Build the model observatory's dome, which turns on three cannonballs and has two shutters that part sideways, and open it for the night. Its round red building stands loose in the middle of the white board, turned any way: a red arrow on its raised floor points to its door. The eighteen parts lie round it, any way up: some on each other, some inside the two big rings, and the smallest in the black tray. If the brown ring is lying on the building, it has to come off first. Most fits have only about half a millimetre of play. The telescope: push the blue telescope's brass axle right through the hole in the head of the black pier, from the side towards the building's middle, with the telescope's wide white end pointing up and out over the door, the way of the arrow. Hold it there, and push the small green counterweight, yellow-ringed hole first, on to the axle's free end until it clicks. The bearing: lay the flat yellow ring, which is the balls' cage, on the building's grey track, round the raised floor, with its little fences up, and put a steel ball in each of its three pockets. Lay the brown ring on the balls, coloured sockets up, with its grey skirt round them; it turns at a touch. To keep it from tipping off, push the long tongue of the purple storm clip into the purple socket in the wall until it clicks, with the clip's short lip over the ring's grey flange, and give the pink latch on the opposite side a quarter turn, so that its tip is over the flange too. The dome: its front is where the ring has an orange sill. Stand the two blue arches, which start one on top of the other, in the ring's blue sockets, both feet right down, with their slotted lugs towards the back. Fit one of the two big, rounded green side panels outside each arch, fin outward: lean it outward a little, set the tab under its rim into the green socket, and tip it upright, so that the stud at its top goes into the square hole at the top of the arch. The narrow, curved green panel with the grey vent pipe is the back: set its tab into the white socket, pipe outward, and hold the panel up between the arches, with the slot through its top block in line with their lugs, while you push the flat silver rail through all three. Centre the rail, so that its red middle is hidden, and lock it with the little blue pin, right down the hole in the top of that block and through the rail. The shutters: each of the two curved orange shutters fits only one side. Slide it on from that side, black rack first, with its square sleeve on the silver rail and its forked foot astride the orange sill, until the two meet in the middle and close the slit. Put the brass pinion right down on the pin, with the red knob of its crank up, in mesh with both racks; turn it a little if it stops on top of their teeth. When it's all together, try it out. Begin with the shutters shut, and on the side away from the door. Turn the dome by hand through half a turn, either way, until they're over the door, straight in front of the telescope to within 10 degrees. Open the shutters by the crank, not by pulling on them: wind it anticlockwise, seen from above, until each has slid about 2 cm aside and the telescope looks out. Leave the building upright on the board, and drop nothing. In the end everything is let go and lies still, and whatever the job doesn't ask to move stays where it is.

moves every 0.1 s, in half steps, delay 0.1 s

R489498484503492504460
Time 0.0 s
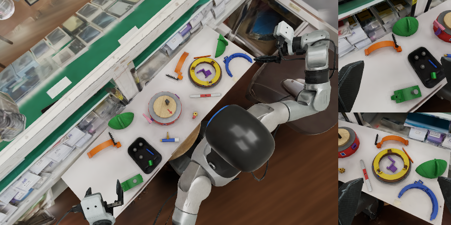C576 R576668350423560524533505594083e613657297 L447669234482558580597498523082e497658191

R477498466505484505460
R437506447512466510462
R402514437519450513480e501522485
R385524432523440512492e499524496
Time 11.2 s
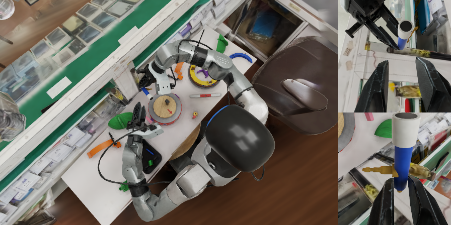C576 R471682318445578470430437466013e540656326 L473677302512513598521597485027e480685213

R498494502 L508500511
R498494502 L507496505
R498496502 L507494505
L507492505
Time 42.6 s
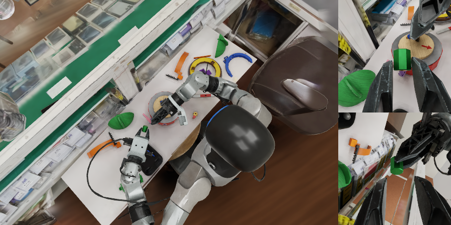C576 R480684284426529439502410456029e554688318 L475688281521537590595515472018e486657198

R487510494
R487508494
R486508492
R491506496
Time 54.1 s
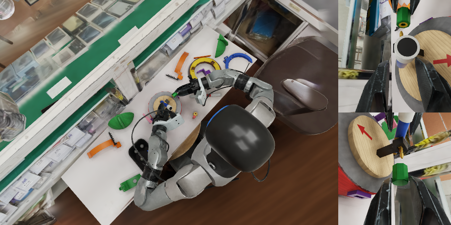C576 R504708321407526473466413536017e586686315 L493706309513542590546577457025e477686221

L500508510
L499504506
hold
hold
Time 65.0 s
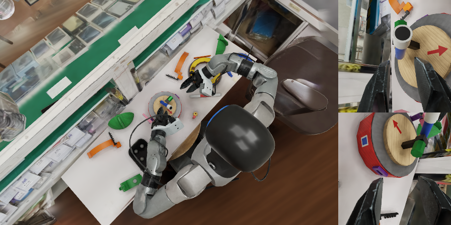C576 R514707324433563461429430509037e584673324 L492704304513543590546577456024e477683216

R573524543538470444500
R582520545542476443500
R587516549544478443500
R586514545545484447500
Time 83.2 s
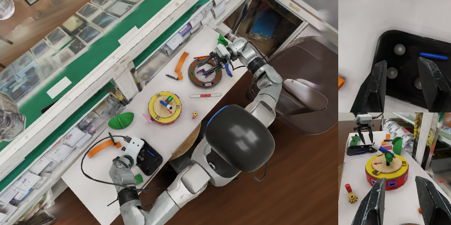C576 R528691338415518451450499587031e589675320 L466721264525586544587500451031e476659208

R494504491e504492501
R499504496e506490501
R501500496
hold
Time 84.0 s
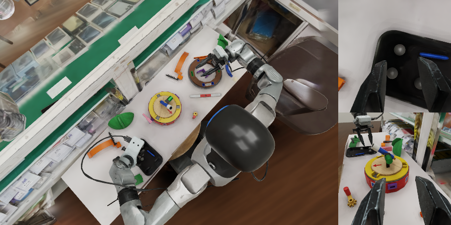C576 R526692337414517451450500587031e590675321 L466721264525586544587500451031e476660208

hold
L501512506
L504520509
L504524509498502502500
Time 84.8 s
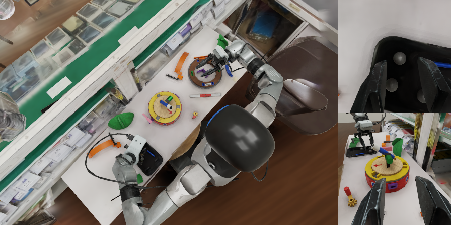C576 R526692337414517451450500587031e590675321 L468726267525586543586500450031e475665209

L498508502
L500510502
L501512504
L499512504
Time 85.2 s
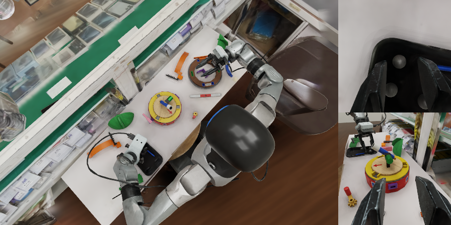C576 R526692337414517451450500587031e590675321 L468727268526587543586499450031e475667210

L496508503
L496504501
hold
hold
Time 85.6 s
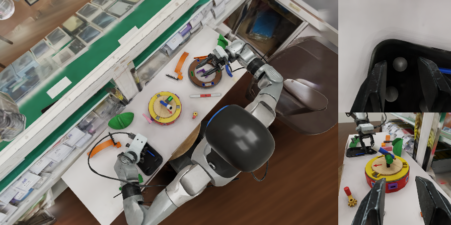C576 R526692337414517451450500587031e590675321 L468729268525587543586500450031e475668210

hold
L498500500500498500469
L498500500500498500469
L500500500500498500483
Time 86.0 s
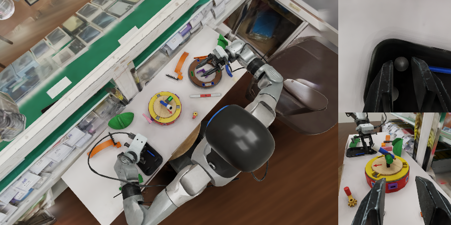C576 R526692337414517451450500587031e590675321 L468729268525587543587500450016e475668210

L500500500500500500486
L500500500500500500486
L500500498500500500486
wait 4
L500486498
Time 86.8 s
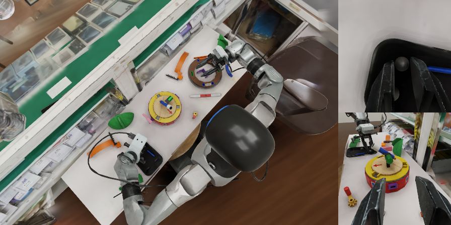C576 R526692337414517451450500587031e590675321 L468729268525587543587500450015e475668210

L500470498
L502458502
L505456505
L507470503
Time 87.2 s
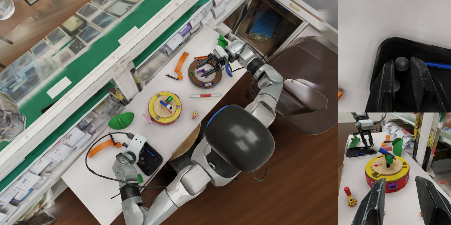C576 R526692337414517451450500587031e590675321 L467724268523587543587501451015e475664210

L507486503
L505496503
L501496504
L501496504
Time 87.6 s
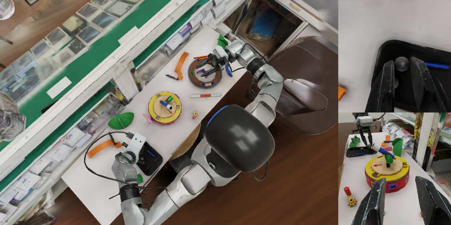C576 R526692337414517451450500587031e590675321 L468722268524587543587500451015e475662209

L503496504
L501496504
hold
hold
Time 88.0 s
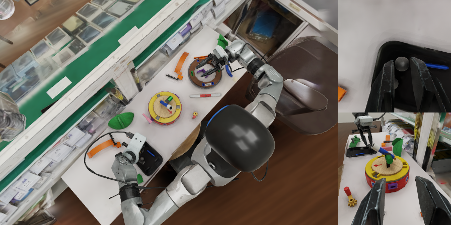C576 R526692337414517451450500587031e590675321 L468721268524587543587500450015e475662209

hold
hold
L507482515502510502490
L516464532503522504490
L531444555506544511490
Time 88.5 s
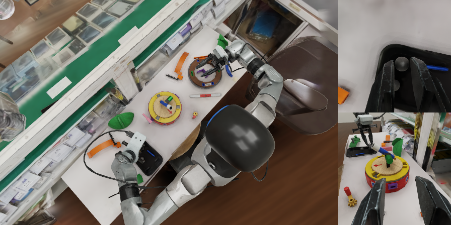C576 R526692337414517451450500587031e590675321 L468719270526586544585501448015e474662211

L543440565507558515490
L547450562506564523490
L543462555505564527490
L537480546507562535490
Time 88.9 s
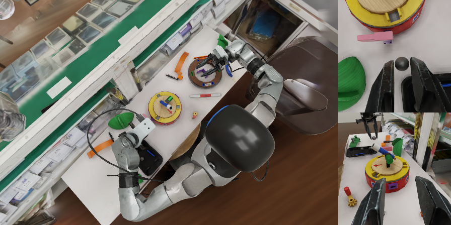C576 R526692337414517451450500587031e590675321 L476706284532585541561514422015e470666219

L535492542510560539490
L531508533511558545490
L526518532513556546490
L519528525513550546490
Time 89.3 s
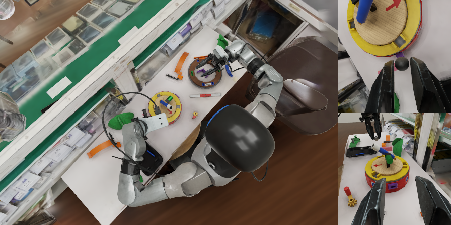C576 R526692337414517451450500587031e590675321 L482704292526589537525530408015e467669228

L516532521515544544490
L511532516514534540490
L509532515513530534490
L506532511509520525490
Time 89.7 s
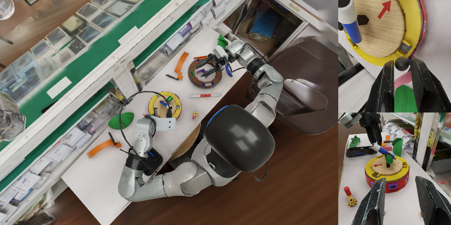C576 R526692337414517451450500587031e590675321 L485709295513591539494540408015e467671231

L505534507505514517490
L505522503504508509490
L504512501503506506490
L504504501
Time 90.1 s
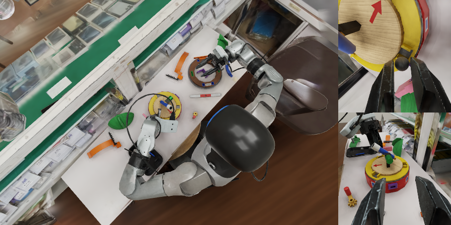C576 R526692337414517451450500587031e590675321 L485713297508591541484542411015e468673232

L504504499
L504502499
L504502499
hold
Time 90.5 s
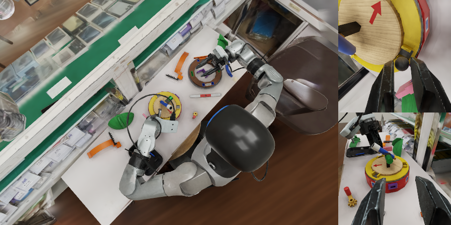C576 R526692337414517451450500587031e590675321 L485714297508591541483542411015e468673232

hold
hold
hold
L500506502
L499510504
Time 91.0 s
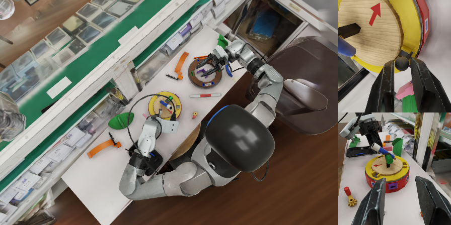C576 R526692337414517451450500587031e590675321 L486714297508591541482542411015e468673232

L499512506
L499510506
L501510504
L498512502
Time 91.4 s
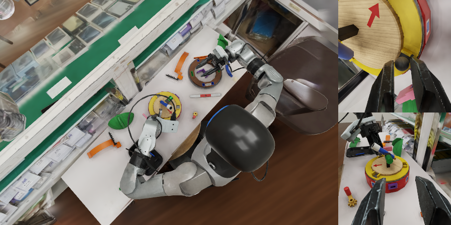C576 R526692337414517451450500587031e590675321 L486716297508591541481542411015e468674233

L498512502
L498506502
hold
hold
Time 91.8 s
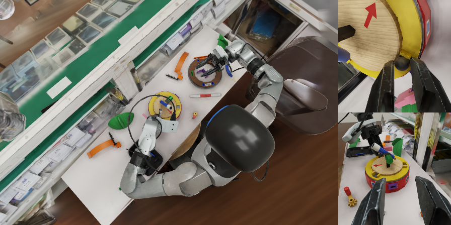C576 R526692337414517451450500587031e590675321 L485717297507591542482542411015e468675233

hold
L500502500500500500514
L500502500500500500507
hold
L499504494
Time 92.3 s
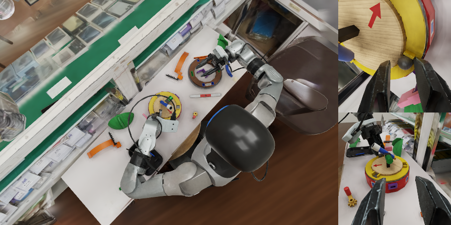C576 R526692337414517451450500587031e590675321 L486717298508590543481544412022e468675233

L500494492
L500486488
L498468480
L499450482
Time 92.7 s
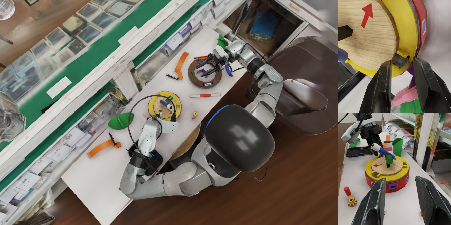C576 R526692337414517451450500587031e590675321 L485716296507591540481541411021e468674232

L500458492
L504474501
L503486507
L502488508
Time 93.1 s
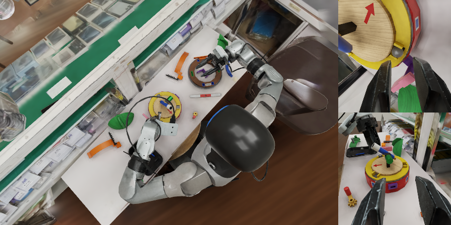C576 R526692337414517451450500587031e590675321 L485712293507591540481540410021e468671230

L500490508
L500490508
L501492506
L501494504
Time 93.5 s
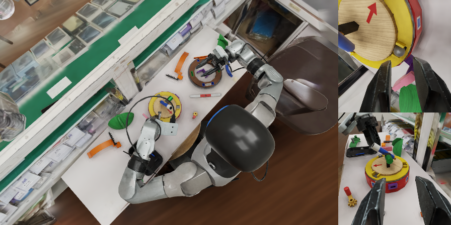C576 R526692337414517451450500587031e590675321 L485711294507591541481541411021e468671230

L500496502
hold
hold
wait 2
L490492481494496499511
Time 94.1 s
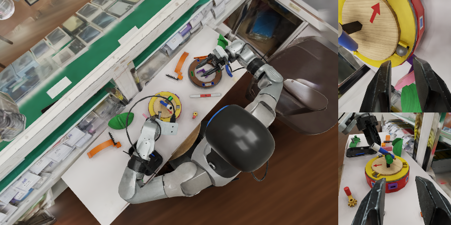C576 R526692337414517451450500587031e590675321 L485711294508591542481542411021e467670229

L481482465489492496511
L459494435476478490506
L445512417465466486500
L433526405459456488500
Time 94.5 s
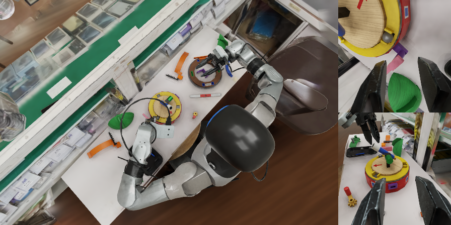C576 R526692337414517451450500587031e590675321 L479709287506594534490534407032e468666225

L431528405457452490500
L436528412462454495500
L442526420467456500500
L452530432472462503500
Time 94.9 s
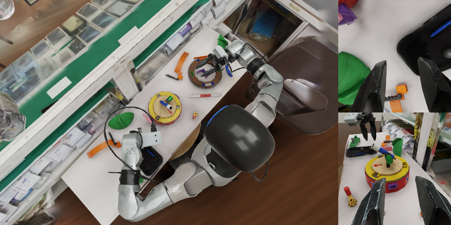C576 R526692337414517451450500587031e590675321 L468713271503599513517512402032e470661219

L460534442476468505500
L474536460484480503500
L483534473489488504500
L491524483494494501500
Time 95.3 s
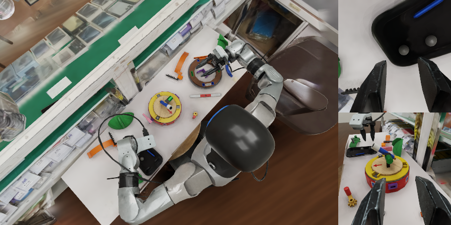C576 R526692337414517451450500587031e590675321 L462718263500600502533502405032e470661217

L496514489
L498510490
L498508490
L498506490
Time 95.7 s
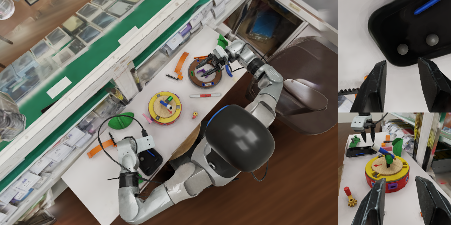C576 R526692337414517451450500587031e590675321 L461719263500600502534502406032e471662217

L498506490
L499504494
L499504494
L499502496
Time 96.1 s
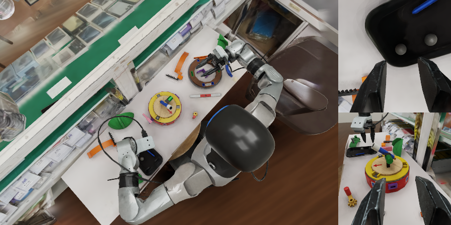C576 R526692337414517451450500587031e590675321 L461720262500600501535501406032e471662217

hold
hold
hold
L498514500
L496524501500500502500
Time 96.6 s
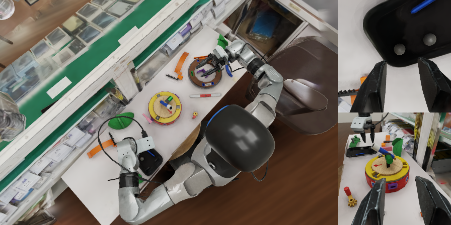C576 R526692337414517451450500587031e590675321 L461720262500600500535500406032e471662217

L496528503
L498524502
L500520502
L502518502
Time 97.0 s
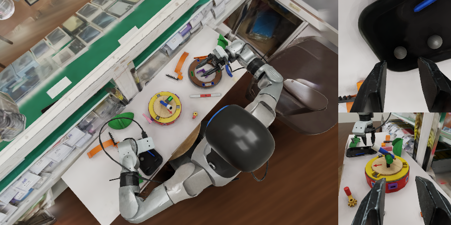C576 R526692337414517451450500587031e590675321 L460725261499600500535500406032e470664217

L503512504
L503512504
L503512504
L503514504
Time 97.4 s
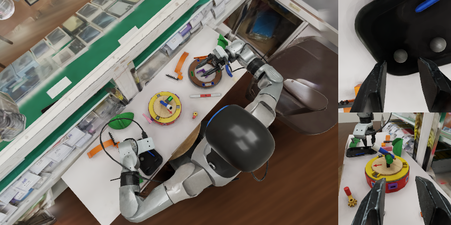C576 R526692337414517451450500587031e590675321 L460727261499600500535500406032e470665218

L503514504
L502510502
L504506501
L505502503
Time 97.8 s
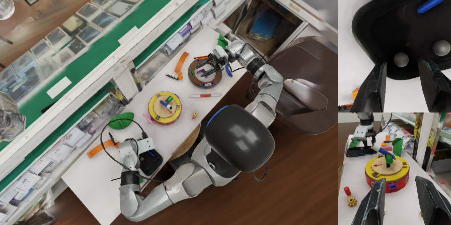C576 R526692337414517451450500587031e590675321 L460729261499600500535500406032e470666218

L503500504
L503500504
L505500503
L503500504
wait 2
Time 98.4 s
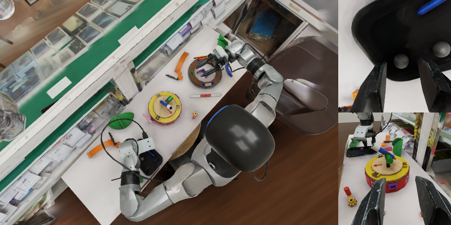C576 R526692337414517451450500587031e590675321 L461729261499600500535500406032e470666218

hold
L500500500500500500469
L500500500500500500468
L500500500500500500483
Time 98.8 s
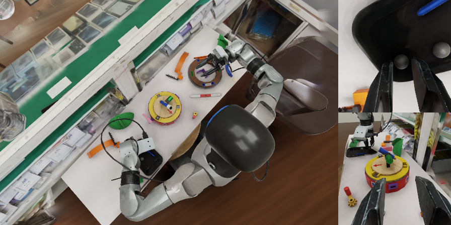C576 R526692337414517451450500587031e590675321 L461729262499600500535500406016e470666218

L500500500500500500486
L500500500500500500486
L500500500500500500486
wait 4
L500486500
L500470500
L500458502
L500454502
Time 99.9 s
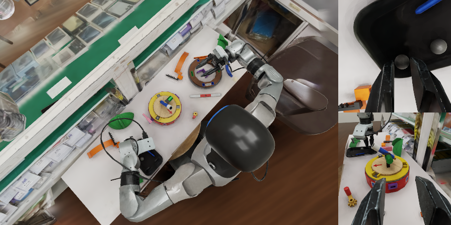C576 R526692337414517451450500587031e590675321 L461726261499600500534500406015e470665218

L500468502
L500484502
L500494502
L498494500
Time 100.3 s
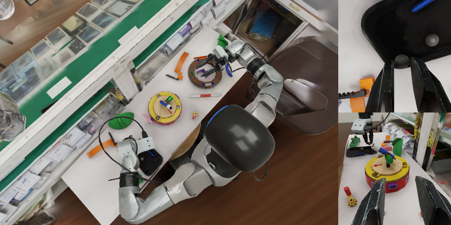C576 R526692337414517451450500587031e590675321 L461722262499600500534500406015e471663217

L498496502
L498496500
hold
hold
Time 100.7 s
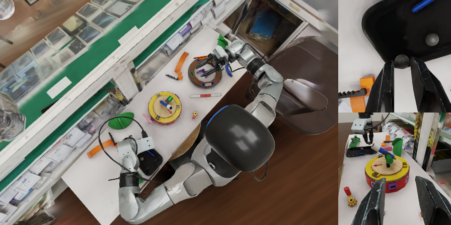C576 R526692337414517451450500587031e590675321 L461722262499600500534500406015e471663217

hold
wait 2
L503480514504496499490
L505462526507492497490
L513444557516482489490
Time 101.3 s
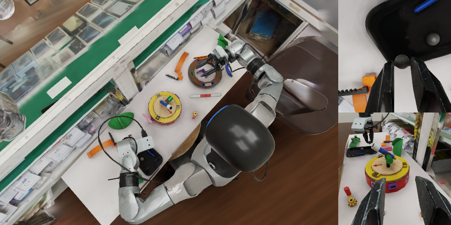C576 R526692337414517451450500587031e590675321 L461719263499600502536502407015e470663218

L519440580523474483490
L529444598522472477490
L531450598518472476490
L535462599510476476490e481502591
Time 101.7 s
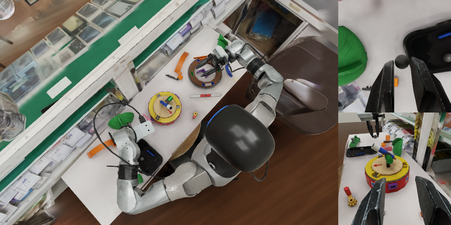C576 R526692337414517451450500587031e590675321 L465709278508599515548510413015e468664226

L537472597502480477490e487492600
L545488595488484482490
L546502593483486485490
L544512591477488498490
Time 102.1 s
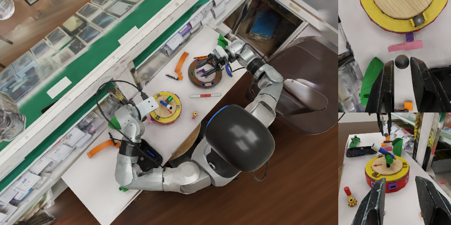C576 R526692337414517451450500587031e590675321 L473703298519596519556505417015e466664245

L540520592473488509490
L532528583474488521490e562468621
L524534571477488529490e573470606
L512538553483490530490
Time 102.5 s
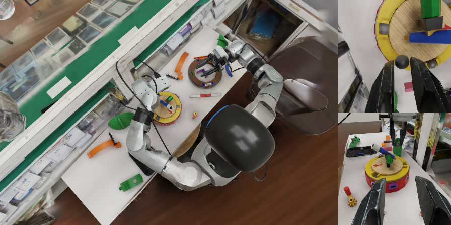C576 R526692337414517451450500587031e590675321 L483705315514599506559497419015e475662267

L506540544489490529490
L495530529494492522490
L488522521499494518490
L484510513501498514490
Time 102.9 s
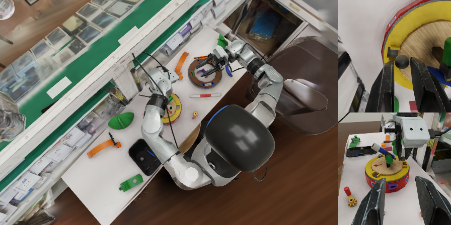C576 R526692337414517451450500587031e590675321 L487712321504600499562497422015e485662278

L489504508500502510490e509492506
L493502503499502506490
L496498503
L494496503
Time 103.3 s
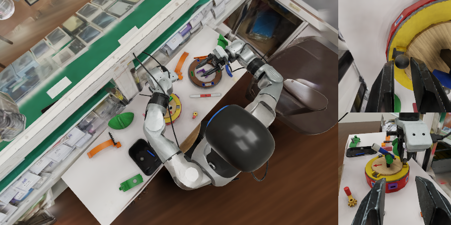C576 R526692337414517451450500587031e590675321 L486714322501600499563498422015e487662279

L493496503501502506490
L494496503501502506490
L496496503
hold
